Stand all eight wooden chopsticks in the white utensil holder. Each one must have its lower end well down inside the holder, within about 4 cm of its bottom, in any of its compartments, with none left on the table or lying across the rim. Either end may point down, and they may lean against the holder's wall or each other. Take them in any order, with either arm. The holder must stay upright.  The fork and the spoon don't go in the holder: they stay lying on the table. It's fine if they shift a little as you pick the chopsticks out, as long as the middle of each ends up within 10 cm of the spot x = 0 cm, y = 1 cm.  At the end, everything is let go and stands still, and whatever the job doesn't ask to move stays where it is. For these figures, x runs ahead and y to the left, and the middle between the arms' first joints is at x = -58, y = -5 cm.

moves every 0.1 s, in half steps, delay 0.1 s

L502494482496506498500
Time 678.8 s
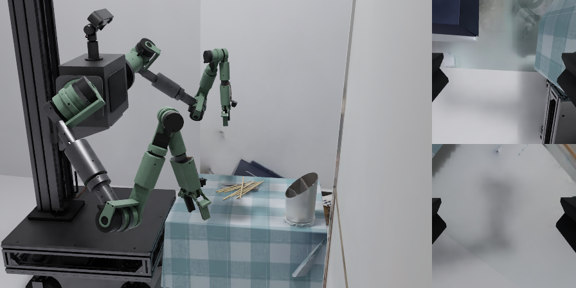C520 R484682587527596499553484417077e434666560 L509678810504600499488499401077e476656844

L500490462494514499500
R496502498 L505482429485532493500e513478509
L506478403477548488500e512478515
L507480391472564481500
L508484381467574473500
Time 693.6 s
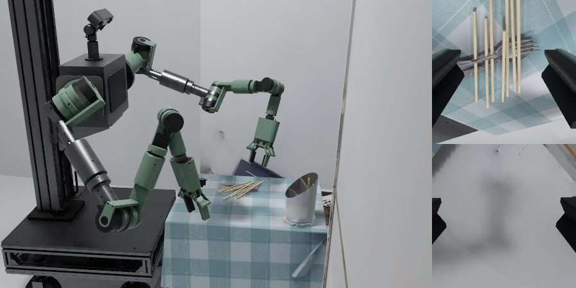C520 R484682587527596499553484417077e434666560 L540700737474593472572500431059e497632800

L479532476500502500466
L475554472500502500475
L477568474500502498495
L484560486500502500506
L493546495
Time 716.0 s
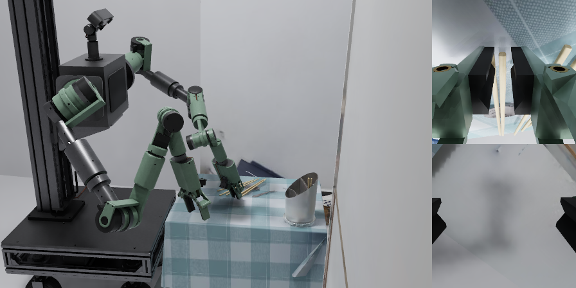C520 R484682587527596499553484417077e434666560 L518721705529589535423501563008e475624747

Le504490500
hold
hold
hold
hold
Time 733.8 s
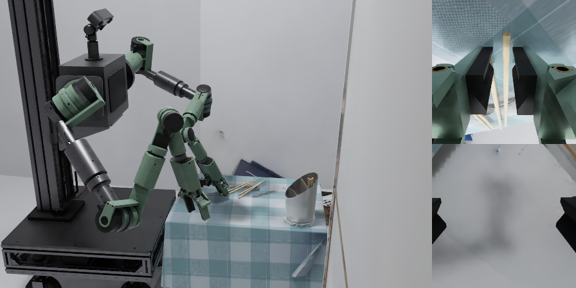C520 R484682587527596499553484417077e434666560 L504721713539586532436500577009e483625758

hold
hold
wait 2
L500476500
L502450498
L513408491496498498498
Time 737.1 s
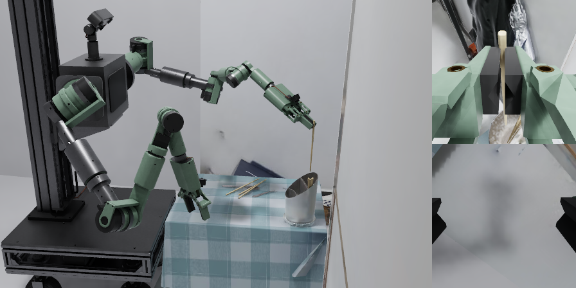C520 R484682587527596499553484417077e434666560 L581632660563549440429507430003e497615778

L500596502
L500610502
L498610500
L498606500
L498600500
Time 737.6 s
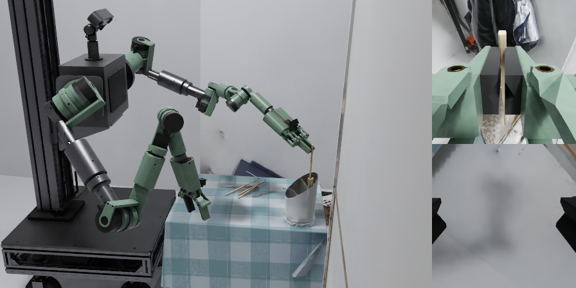C520 R484682587527596499553484417077e434666560 L582656661563549440429507430003e493628779

L498580500
L498560500
L498542500
L500530500
L500516500500500500514
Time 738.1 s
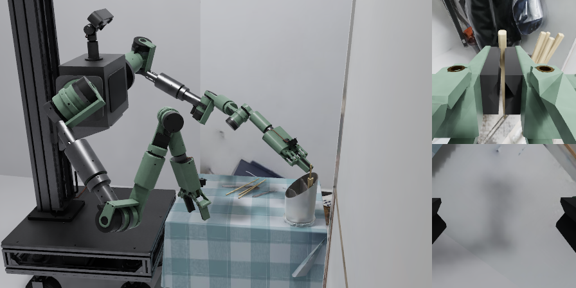C520 R484682587527596499553484417077e434666560 L582673661563549440429507430003e489636779

L500504500500500500512
L500500498500500500510e507490505
Le507492505
hold
hold
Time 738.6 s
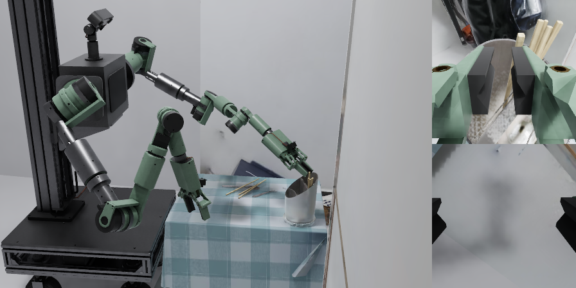C520 R484682587527596499553484417077e434666560 L581675660563550440429506430013e489636778

hold
hold
hold
L482496518
L465490534
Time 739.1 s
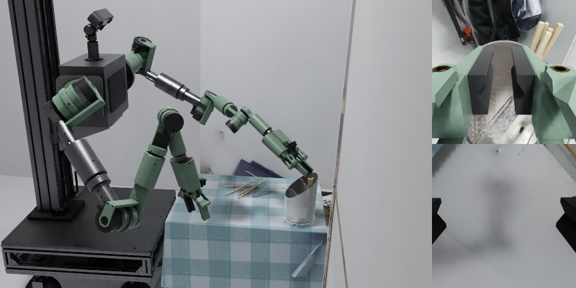C520 R484682587527596499553484417077e434666560 L580674660563549440428507430013e489637780

L438488559508502497540
L413486575516504496540
L402492581537510492537
L396496579555518488517
L391498574565524489506
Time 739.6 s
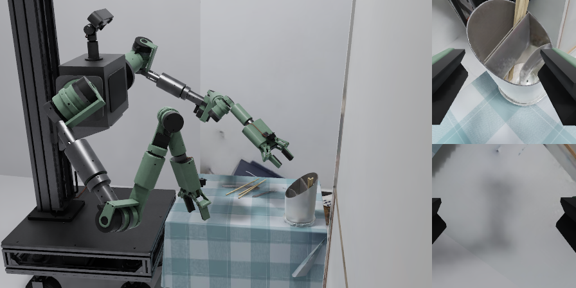C520 R484682587527596499553484417077e434666560 L560672677562558447425523438056e493638795

L389504572571530491500
L388508566578536494500
L388514564582542496500
L391520557583548502500e502432425
L397526553581548508500e489444417
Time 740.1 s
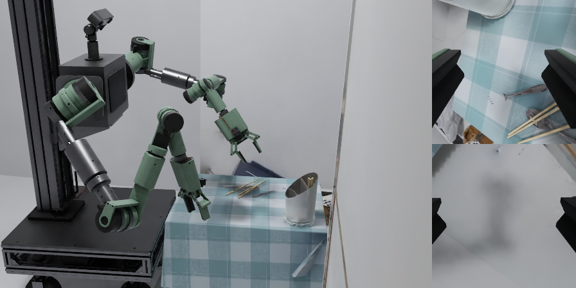C520 R484682587527596499553484417077e434666560 L530675695553582478416554496059e498619788

L404534546578550514500
L412540543576552518500
L427552536571548523500
L440562526563544526500
L465554516542530520500
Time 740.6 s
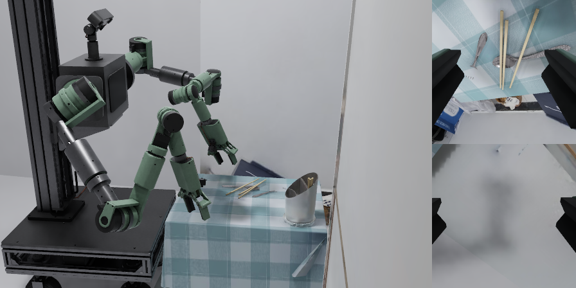C520 R484682587527596499553484417077e434666560 L509686706540591515423524560059e493609768

L483544506526518513500
L494538503513508507500
L498536500
L500530500
L500524500
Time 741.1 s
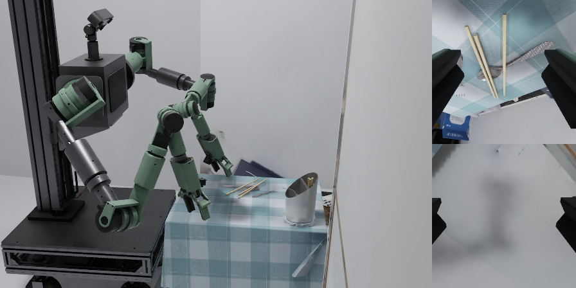C520 R484682587527596499553484417077e434666560 L504698708533589530433500574059e487613758

L500514500
L500504500
hold
hold
L514518515502500498466
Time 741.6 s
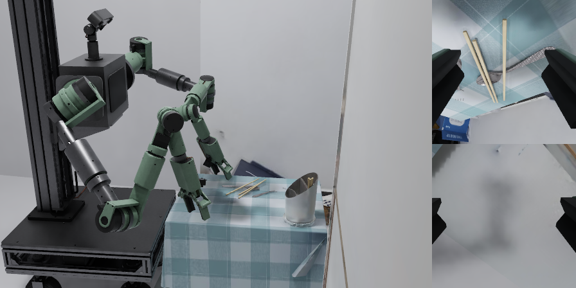C520 R484682587527596499553484417077e434666560 L504700708533589530433500574059e486615758

L529536527504500496466
L532564533503500494475
L529582531503500494495
L516574520504500498506
L507556507
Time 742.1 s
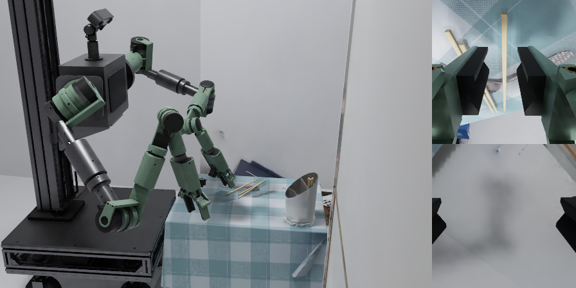C520 R484682587527596499553484417077e434666560 L510712713537587532434501575022e486621761

L502538502
L500526500
L500512500500502500477
L498504500500502500477
L500502500500500500486
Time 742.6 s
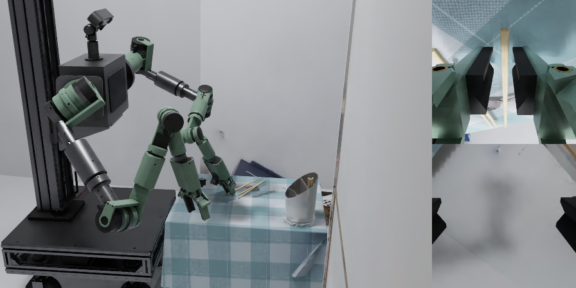C520 R484682587527596499553484417077e434666560 L512721715538586533434500575009e484626761

hold
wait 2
L500476498
L500452498
L509412493496498498497
L519382488494496497497
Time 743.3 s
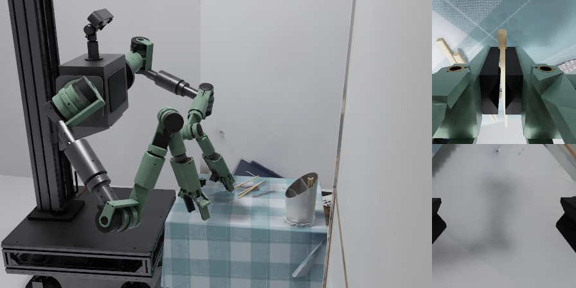C520 R484682587527596499553484417077e434666560 L511715714537587532434500575004e486622761

L532370479485488491497
L535370472476484486497
L545372467466478483497
L550376463460474482497
L558380460452470483497
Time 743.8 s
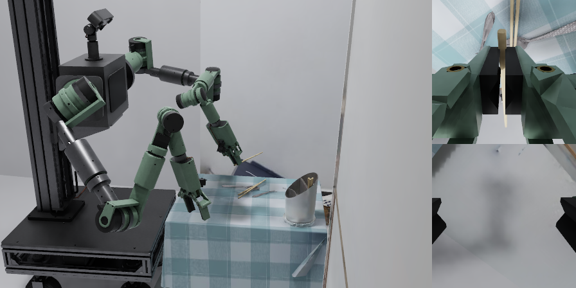C520 R484682587527596499553484417077e434666560 L520682707542588520425522562004e493606767

L562384455444466482497
L567390451438462484497
L571396446434460487497
L579402444427458491497
L582406439421458494497e513534547
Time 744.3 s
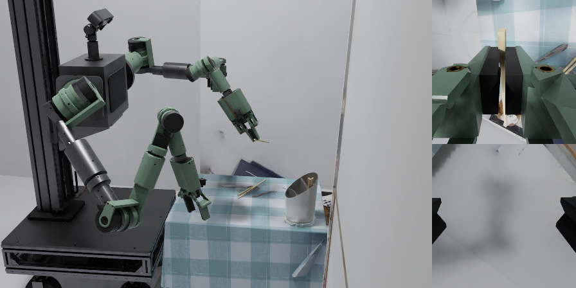C520 R484682587527596499553484417077e434666560 L537653694554583488417555509004e499600779

L588418437418460500497e508552541
L590430434414462505497
L595444430417466511497
L601454427419470512497
L599474425435478513497
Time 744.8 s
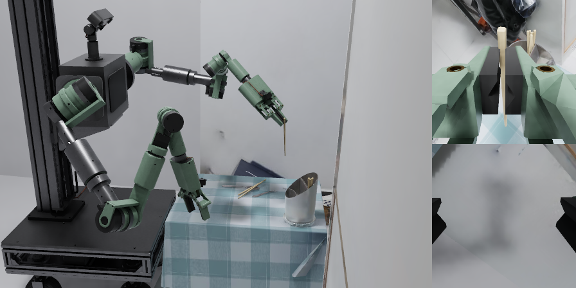C520 R484682587527596499553484417077e434666560 L562632676563560451425531442004e500611787

L594492422451486511497
L572502438473494507497
L548510455492500503497
L522506478
L503498490
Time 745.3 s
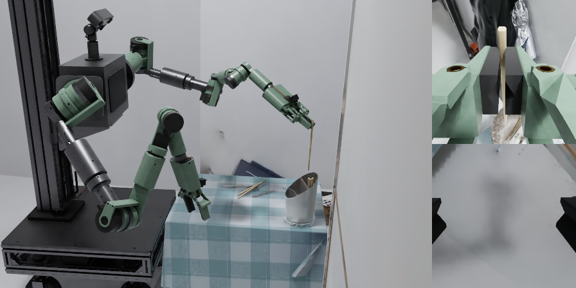C520 R484682587527596499553484417077e434666560 L581631662564548440429506429004e497617780

hold
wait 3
L498526502
L496554502
L498594500
L500620502
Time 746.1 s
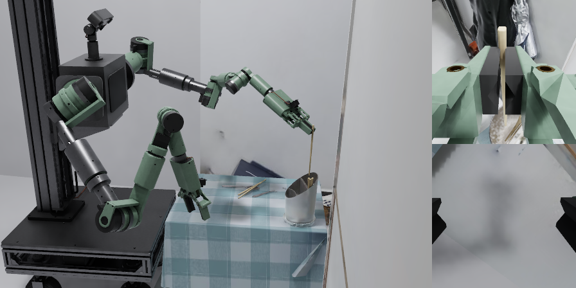C520 R484682587527596499553484417077e434666560 L581636662564548440429506430004e496619779

L498630500
L498630502
L496608500
L498586500
L500558500
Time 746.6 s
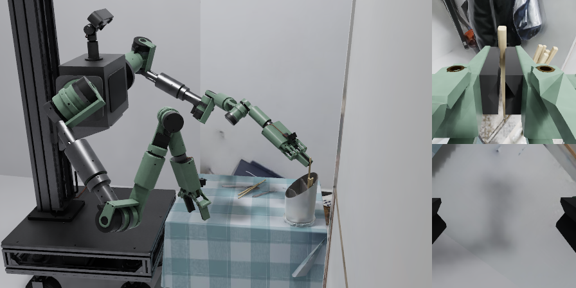C520 R484682587527596499553484417077e434666560 L581669661564548440429506430004e490637780

L498540500
L500522500500500500514
L500508500500500500512
L500500500500500500510e507490505
Le507490505
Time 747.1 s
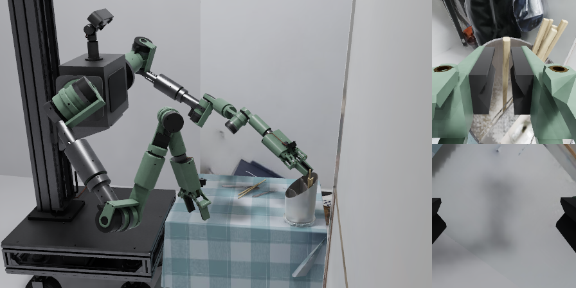C520 R484682587527596499553484417077e434666560 L581676661563548440429506430013e487640779

hold
hold
hold
hold
hold
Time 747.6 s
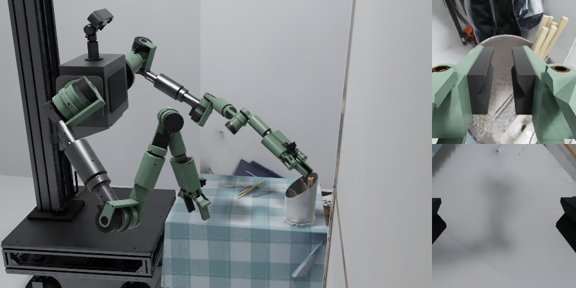C520 R484682587527596499553484417077e434666560 L581676661564549440429506430014e488639781

L482494518
L464488536
L434488563514502497540
L410486584526506495540
L397492589550514495536
L390500588572522493517
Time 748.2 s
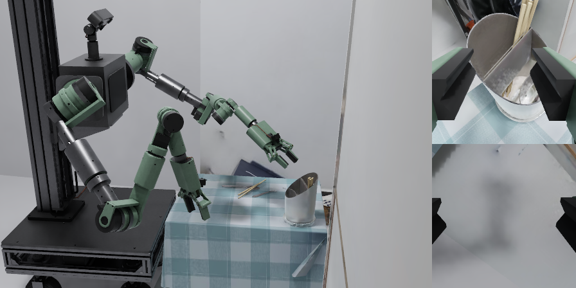C520 R484682587527596499553484417077e434666560 L567671672563552442427513433043e490642793

L391500578582534494506
L395510573588540499500
L404514564589544505500
L409520554585548509500
L418530547582552516500
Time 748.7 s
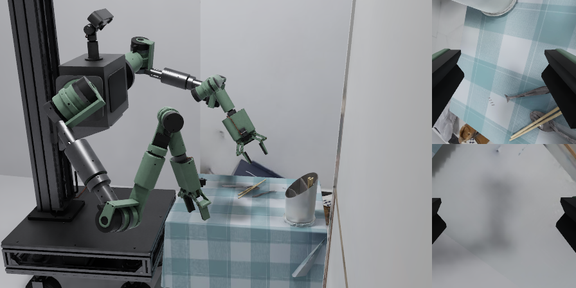C520 R484682587527596499553484417077e434666560 L536676694549585481413549494059e498618786

L424540542581554524500
L435552533573550529500
L444562526568548531500
L465558516545534524500
L484548504526518515500
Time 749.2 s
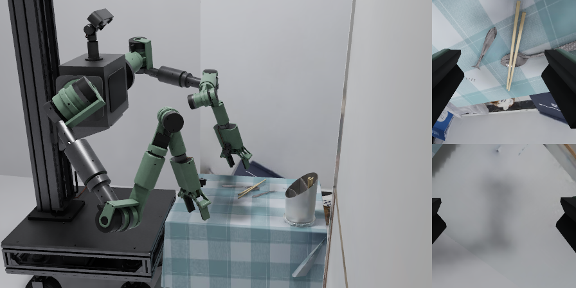C520 R484682587527596499553484417077e434666560 L519690703529592524420510560059e489609761

L494542501513508509500
L496536500
L498530500
L500524500
L500514500
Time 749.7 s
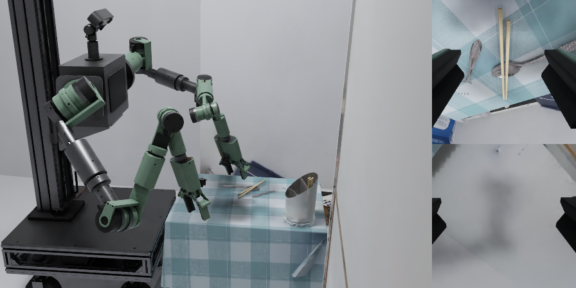C520 R484682587527596499553484417077e434666560 L518699704526592531423500564059e484613754

L500504502
hold
hold
L506522503504498496460
L515544505507498493460
